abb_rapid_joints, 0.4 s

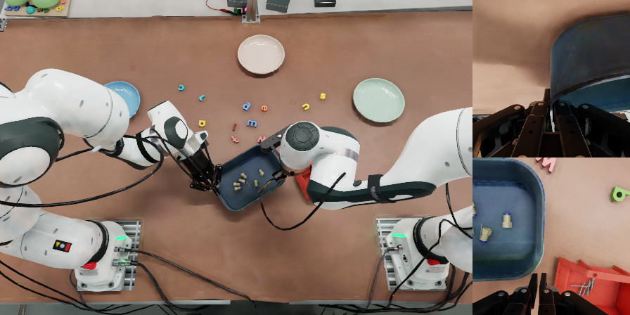R joints 28 4 37 -140 -13 140 44, 212 -107 116, 6 -8 -99, 50 -86 10, 8. L joints -14 17 -29 -145 -60 133 -17, 164 140 58, -60 -46 -66, 50 -86 14, 5. Camera -50 57 1034, 33 1 -94, -1 -100 -2
T_ROB_R: MoveAbsJ [27.9,4.2,36.7,-140.3,-12.6,140.3,44.1], vmax, fine, tool0;
T_ROB_R: g_MoveTo 8.0;
T_ROB_L: MoveAbsJ [-14.3,17.3,-29.5,-145.4,-60.4,132.6,-17.4], vmax, fine, tool0;
T_ROB_L: g_MoveTo 5.0;

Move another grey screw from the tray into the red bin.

T_ROB_R: MoveAbsJ [32.1,16.8,36.5,-126.7,-17.5,136.7,47.6], vmax, fine, tool0;
T_ROB_R: g_MoveTo 8.4;
T_ROB_L: g_MoveTo 0.1;
